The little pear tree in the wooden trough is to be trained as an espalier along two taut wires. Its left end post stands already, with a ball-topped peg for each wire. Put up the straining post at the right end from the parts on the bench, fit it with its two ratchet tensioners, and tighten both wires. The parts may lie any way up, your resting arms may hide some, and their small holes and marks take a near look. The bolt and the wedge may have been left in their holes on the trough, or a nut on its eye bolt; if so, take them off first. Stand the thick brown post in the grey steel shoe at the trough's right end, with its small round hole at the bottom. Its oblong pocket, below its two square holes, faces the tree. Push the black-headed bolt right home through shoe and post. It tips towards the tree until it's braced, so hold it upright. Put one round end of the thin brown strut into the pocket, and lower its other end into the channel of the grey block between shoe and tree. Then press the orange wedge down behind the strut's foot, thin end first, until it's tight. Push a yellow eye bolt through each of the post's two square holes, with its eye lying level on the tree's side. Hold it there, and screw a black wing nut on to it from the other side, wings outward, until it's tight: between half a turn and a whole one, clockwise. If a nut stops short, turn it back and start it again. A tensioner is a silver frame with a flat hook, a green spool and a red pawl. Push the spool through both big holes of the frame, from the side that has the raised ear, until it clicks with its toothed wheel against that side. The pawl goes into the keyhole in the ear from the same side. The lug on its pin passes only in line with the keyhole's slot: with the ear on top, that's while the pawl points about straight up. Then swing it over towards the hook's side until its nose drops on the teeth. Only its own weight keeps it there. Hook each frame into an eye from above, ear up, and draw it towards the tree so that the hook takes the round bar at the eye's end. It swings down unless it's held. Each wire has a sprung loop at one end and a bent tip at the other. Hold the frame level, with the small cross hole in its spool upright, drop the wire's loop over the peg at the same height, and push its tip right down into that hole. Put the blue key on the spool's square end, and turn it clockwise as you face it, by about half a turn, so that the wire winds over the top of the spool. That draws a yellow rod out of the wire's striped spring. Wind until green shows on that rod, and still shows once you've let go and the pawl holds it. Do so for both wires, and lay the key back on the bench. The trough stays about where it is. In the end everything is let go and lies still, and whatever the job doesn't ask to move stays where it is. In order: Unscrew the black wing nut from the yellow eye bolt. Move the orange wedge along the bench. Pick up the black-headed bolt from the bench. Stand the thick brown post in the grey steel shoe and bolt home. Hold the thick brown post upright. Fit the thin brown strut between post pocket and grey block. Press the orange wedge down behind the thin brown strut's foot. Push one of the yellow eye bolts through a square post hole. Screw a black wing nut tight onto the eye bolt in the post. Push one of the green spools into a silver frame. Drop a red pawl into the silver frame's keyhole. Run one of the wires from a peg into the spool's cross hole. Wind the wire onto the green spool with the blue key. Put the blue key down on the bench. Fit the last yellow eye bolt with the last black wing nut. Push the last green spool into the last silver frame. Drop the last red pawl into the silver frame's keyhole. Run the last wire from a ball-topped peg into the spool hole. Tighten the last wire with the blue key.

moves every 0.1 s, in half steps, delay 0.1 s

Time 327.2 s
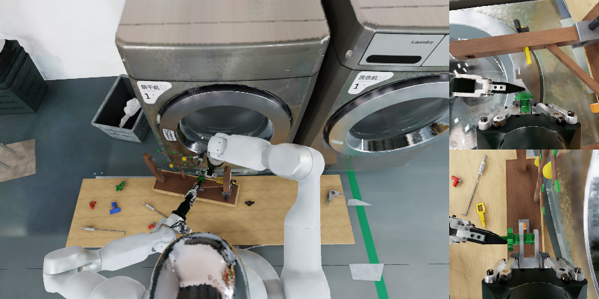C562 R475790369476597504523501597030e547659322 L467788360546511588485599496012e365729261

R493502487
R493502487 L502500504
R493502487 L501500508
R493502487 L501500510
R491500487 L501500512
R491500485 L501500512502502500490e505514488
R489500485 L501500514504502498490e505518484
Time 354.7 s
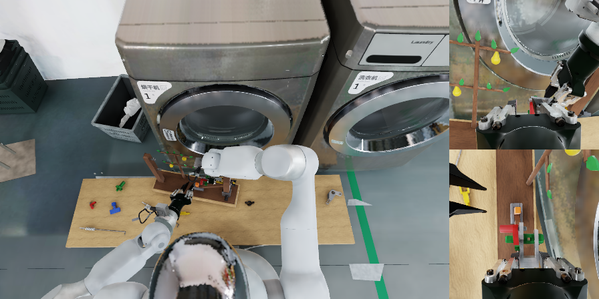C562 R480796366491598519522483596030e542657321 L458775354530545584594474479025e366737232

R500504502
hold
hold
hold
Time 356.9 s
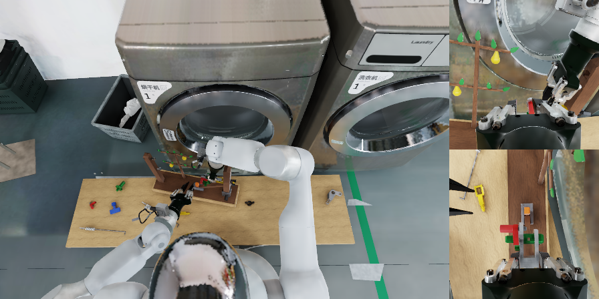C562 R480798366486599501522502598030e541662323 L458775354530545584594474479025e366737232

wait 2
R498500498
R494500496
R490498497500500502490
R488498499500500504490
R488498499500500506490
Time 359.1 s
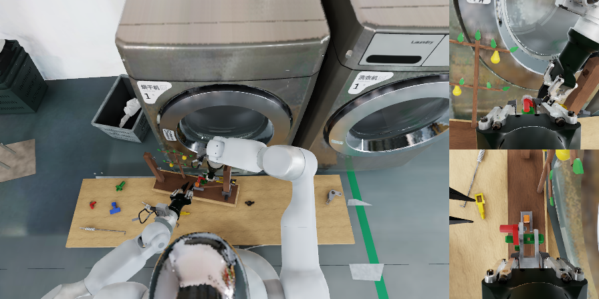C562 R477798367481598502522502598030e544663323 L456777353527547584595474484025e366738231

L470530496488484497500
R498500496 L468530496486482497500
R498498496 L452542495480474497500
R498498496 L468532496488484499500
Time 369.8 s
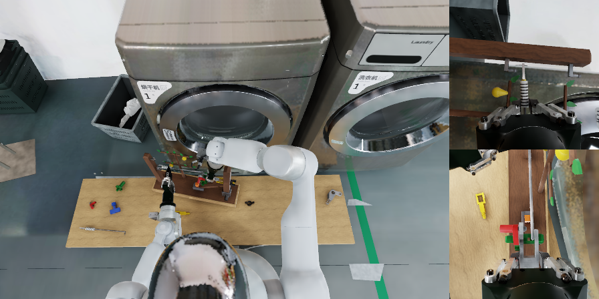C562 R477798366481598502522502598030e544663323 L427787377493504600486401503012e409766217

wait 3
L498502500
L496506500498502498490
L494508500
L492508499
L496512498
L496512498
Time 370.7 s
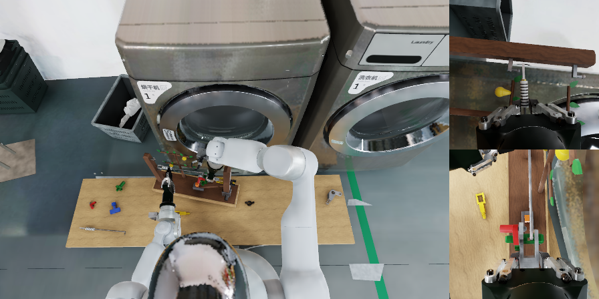C562 R477798366481598502522502598030e544663323 L427788377494504600485401503012e408766218

L498512498e490498505
L500512500e487498507
L502514500
L502512498500500502490
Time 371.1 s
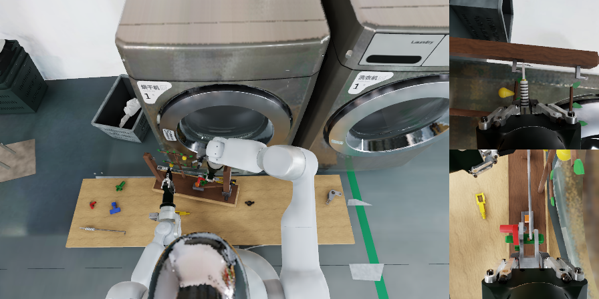C562 R477797366481598502522502598030e544663323 L427791377494504600485401503012e408766218

L500506498
L500506500
hold
hold
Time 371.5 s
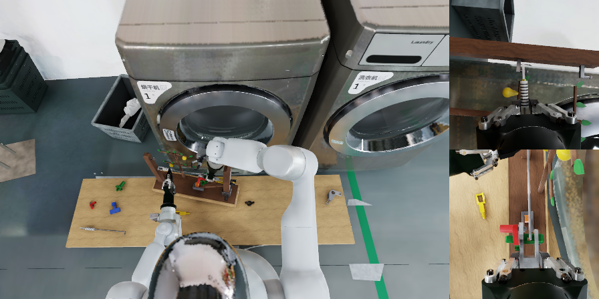C562 R477797366481598502522502598030e544663323 L427792377493504600486401503012e408766219

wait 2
L498502500504500504490
L496504500506502506490
L498510500503502510490
L496508500503500514490
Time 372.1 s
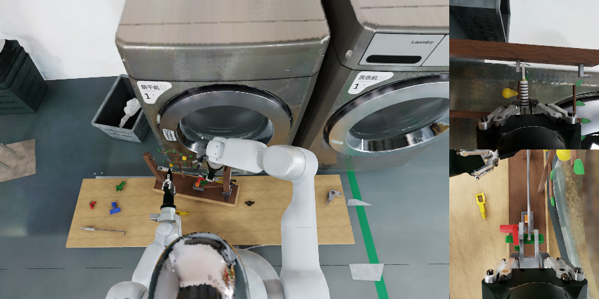C562 R477797366481598502522502598030e544663323 L427792377494501600490400500012e408766219

L496508500501500514490
L496510500501500512490
L496504500502500506490
L496506500
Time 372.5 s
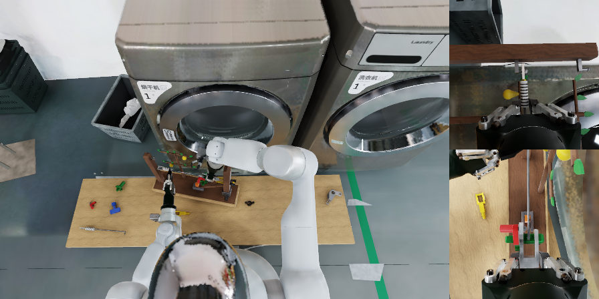C562 R477797366481598502522502598030e544663323 L427793377494498600498400498012e407766220

L496504500
L496504500
L496504500
L496504500
L496504500
L496504500
L496502500
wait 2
L502500498
L508498499
L508498499500500498515
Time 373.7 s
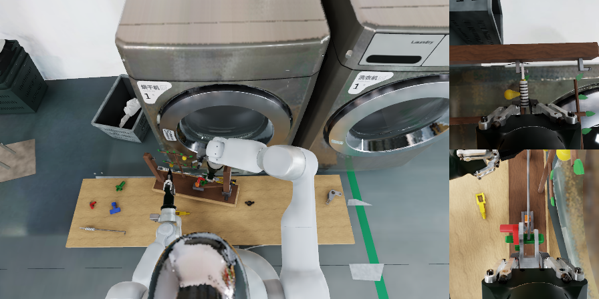C562 R477797366481598502522502598030e544663323 L427793377494499600498400499012e407766220

L508500501500502498515
L508498501500502498512
L506496500
L506494500
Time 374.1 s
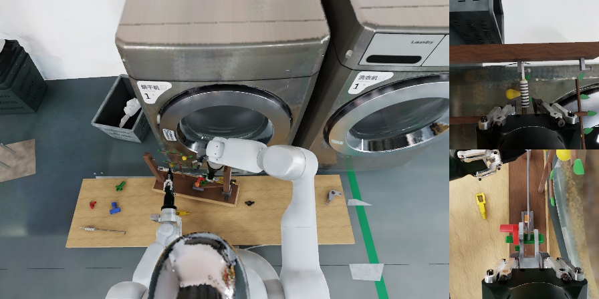C562 R477798366481598502522502598030e544663323 L427794377494499600498400499025e407766220

L506494500
L506494500
L504496500
hold
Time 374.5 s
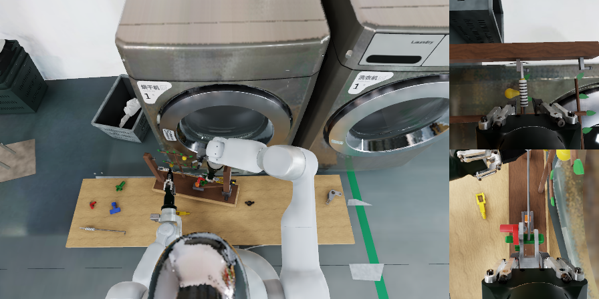C562 R477798366481598502522502598030e544663323 L428793377495499600498400499025e407766219

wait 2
L502500476
L501502452
L488512447495500508500
L475514454495500514500
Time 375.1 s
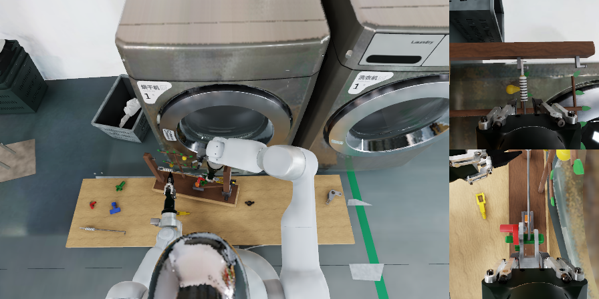C562 R477798366481598502522502598030e544663323 L428794371495500600498400499025e406764215

L456520463493500522508
L446532464488500529508
L461518481493500520506
L465520484493500518508
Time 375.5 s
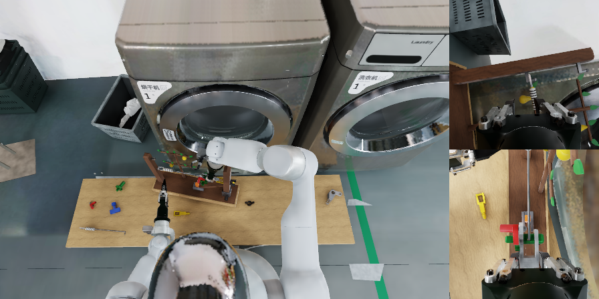C562 R477798366481598502522502598030e544663323 L420799363495505600514401506032e398759210

L451528481488500525507e473480486
L455526481491500521500
L455524481491500521507
L445532478488500529506
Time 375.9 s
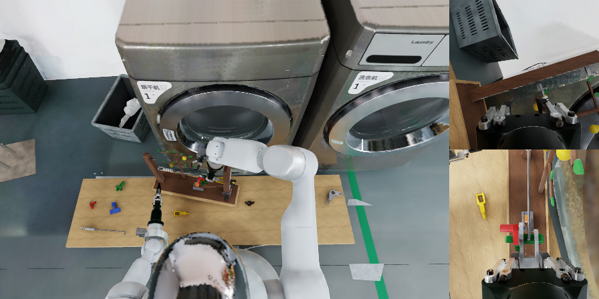C562 R477798366481598502522502598030e544663323 L412804360494511599530405512041e393756208

L453526483490498523500
L453526481491498521507
L445534476488500527507
L453528481490500523505
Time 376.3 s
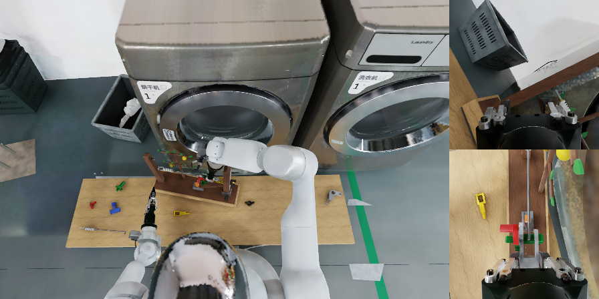C562 R477798366481598502522502598030e544663323 L402809355491517598547414519049e388752207

L455528481490500523507e491488491
L447534476488500527506e491486489
L451528481489498521505
L451526483490500523508
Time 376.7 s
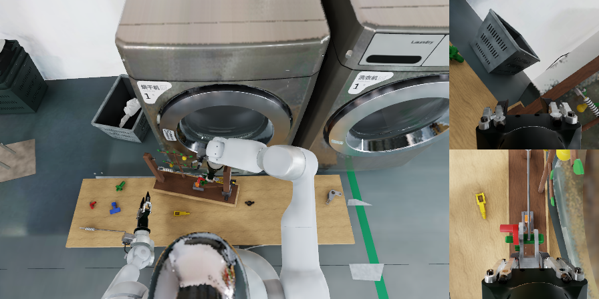C562 R477798366481598502522502598030e544663323 L395814352489522597559423525055e385749206

L443530478488500527507
L451530479489500521500e497492492
L457528479491500521506e501496490
L443532476488498527505
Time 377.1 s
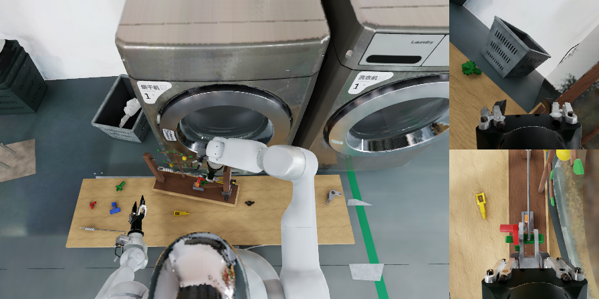C562 R477798366481598502522502598030e544663323 L386819349485527595571436529062e382746205

L451528479490500523500
L453526481490500523500
L446534474488500527500e500498496
L453526481491500521500e506502494
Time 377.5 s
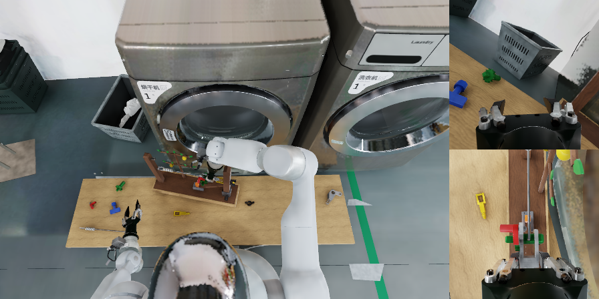C562 R477798366481598502522502598030e544663323 L375825344480531593583455533066e380745206

L449528479489498521500
L443532476488498527500
L453526481491500521500
L457526481491500521500
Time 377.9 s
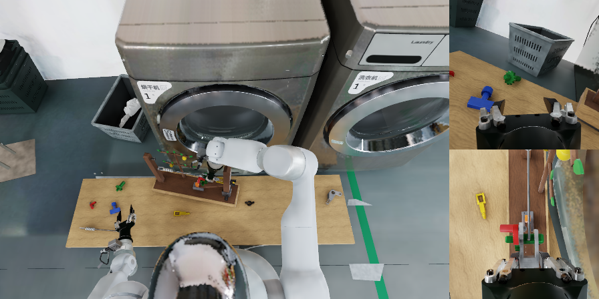C562 R477798366481598502522502598030e544663323 L366831340474534590588470536066e380745206

L451524483490500525500e506508500
L455524483491500521500e510510499
L471514488495498512500
L474510492495498510500
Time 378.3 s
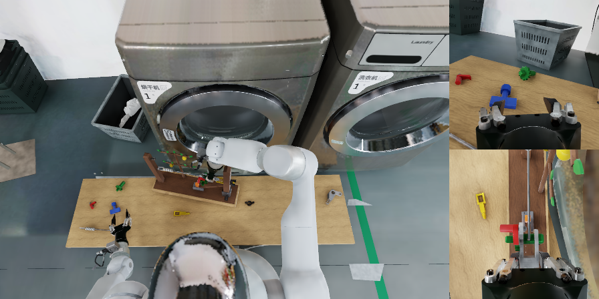C562 R477798366481598502522502598030e544663323 L359835337470535589592485537066e380745206

L474512492495498512500
L475512490495500512500
L479510491497500510500
L480508495497500508500e508508499
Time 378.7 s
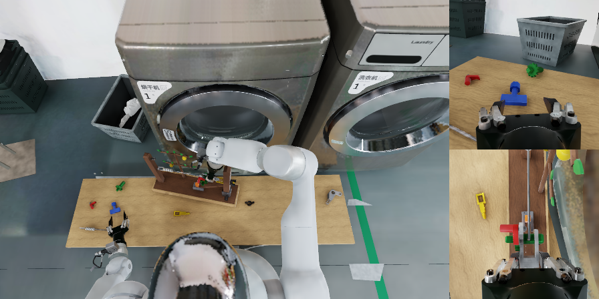C562 R477798366481598502522502598030e544663323 L355838335467536588592492538066e380746207

L486506497
L486504495498498506500
L484506495497500508500
L486508495498500506500
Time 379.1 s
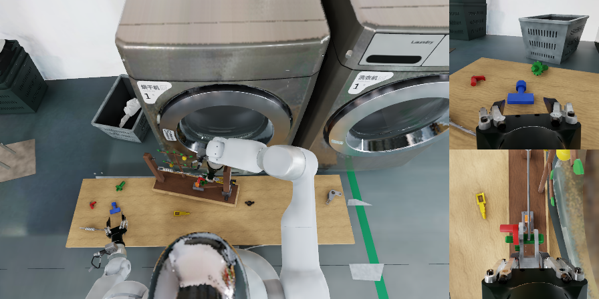C562 R477798366481598502522502598030e544663323 L353839334466536587593497538066e381747207

L488504495
L494500500
hold
hold
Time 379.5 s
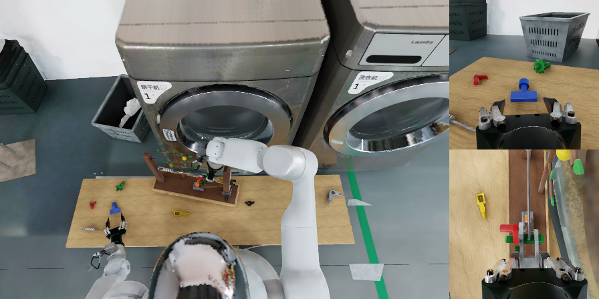C562 R477798366481598502522502598030e544663323 L351840334465536587592499538066e381747208

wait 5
L495504510
L491510519
L490512523500502502500
L493514518
L495512512
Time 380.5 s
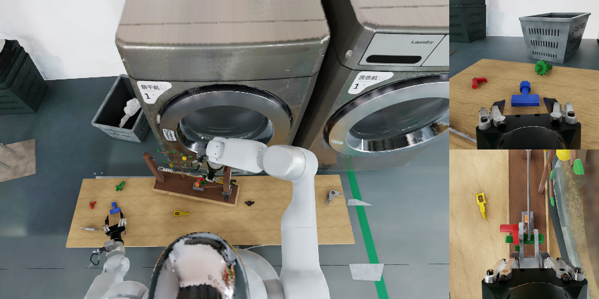C562 R477798366481598502522502598030e544663323 L350841338465535587593500537066e382749211

L497510510
L497510510
L497508510
L497506508
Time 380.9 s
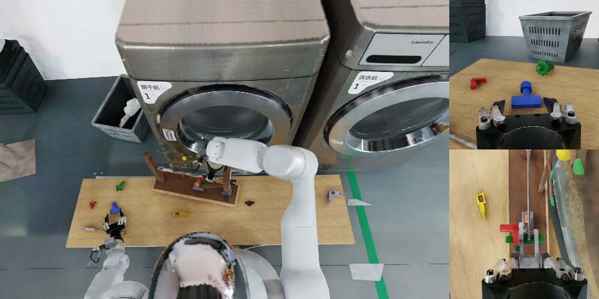C562 R477798366481598502522502598030e544663323 L348842341465535587593500537066e382750214

L500508506498502498500
L499508508
L498504504500500500460e510508501
L500502502500500500460e510508497
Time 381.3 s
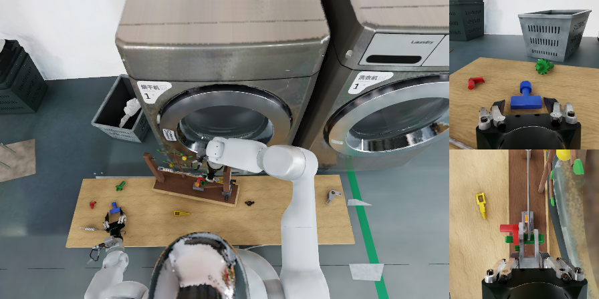C562 R477798366481598502522502598030e544663323 L348843342466536587593500536060e383751215

L502504498500500498460
L502504496498500500460
L500504496498500500460
L502504496500500498460
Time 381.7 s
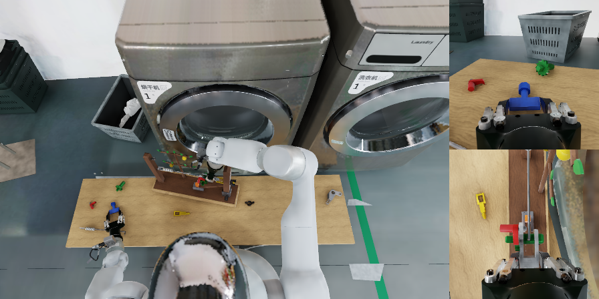C562 R477798366481598502522502598030e544663323 L348843342466535587593500536052e384752215

L502504496
L502504496
L500504498
L500504498
L500504498
L500504498
L500504498
L500504498
L512482499498500496490
L522460497499502492490
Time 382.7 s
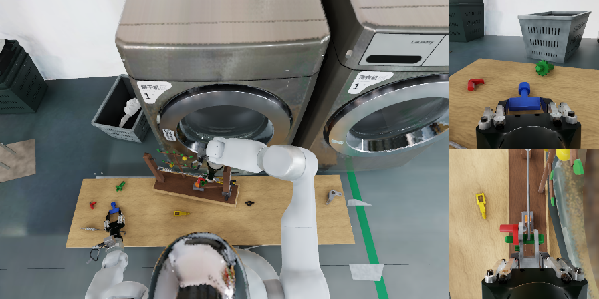C562 R477798366481598502522502598030e544663323 L348843342466536587593499537052e383751214

L548446505501506484490
L563440514503508478490
L575448517506510474490
L573458515506510474490
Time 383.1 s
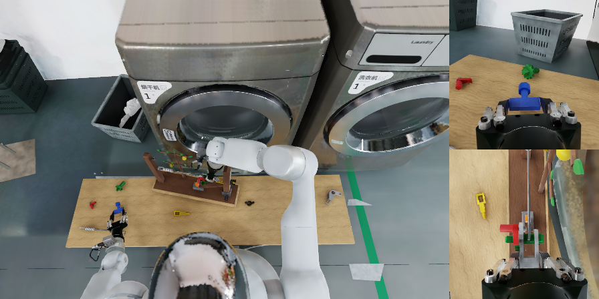C562 R477798366481598502522502598030e544663323 L360835341476542588593484533052e379745207

L567462511504508476490
L565462510504508476490
L567462513504508476490
L565464512503508478490e505496484
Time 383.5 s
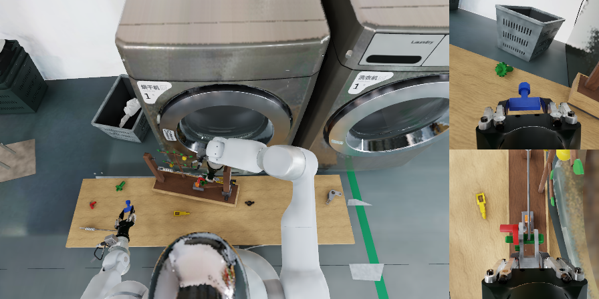C562 R477798366481598502522502598030e544663323 L374830341489545589590467528052e378742203

L567462511504508476490e507498484
L567462511504508474490
L565464510504508476490
L563464510504508476490
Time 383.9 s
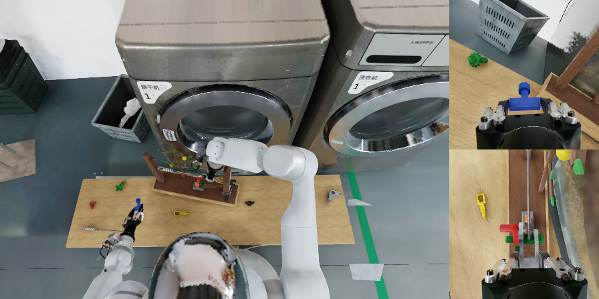C562 R477798366481598502522502598030e544663323 L388824342502545589584451522052e379741200

L566464508504508476490
L564466508504506476490
L568466509504506476490
L568464509504508476490
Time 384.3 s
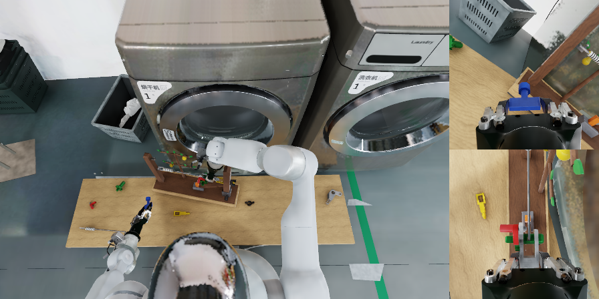C562 R477798366481598502522502598030e544663323 L400820342513543589576438519052e379741199

L568466509504508476490
L566468508502508476490e516512497
L570466509502508474490
L563462512504506476490
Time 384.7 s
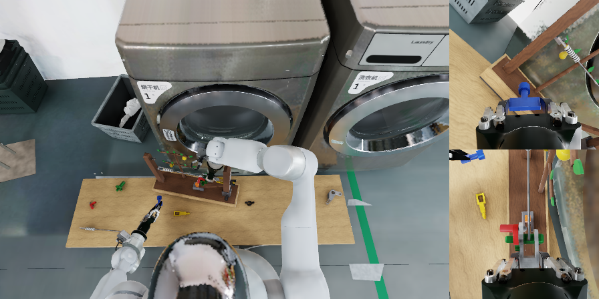C562 R477798366481598502522502598030e544663323 L416814343528539588563423514052e382742198

L563464510504506476490
L568464509504508474490
L566466508504508476490
L566466508504508476490
